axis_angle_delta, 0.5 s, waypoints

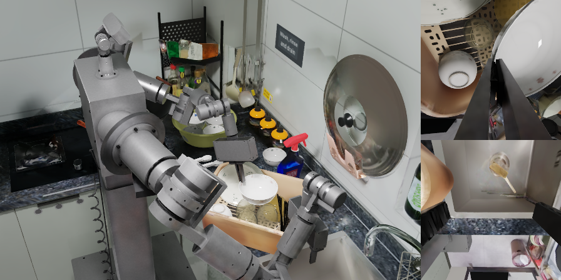R 429 -528 191, 6 1 -100, -1 -100 -1, 96. L 379 -144 213, 9 -38 -92, 56 -74 36, 2. Camera -254 -1394 1352, 31 77 -56, 93 -37 0

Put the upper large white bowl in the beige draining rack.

left position: -0.6 -0.6 -1.8; rotation: 0.09 0.40 0.91 3.3; gripper: 0.0
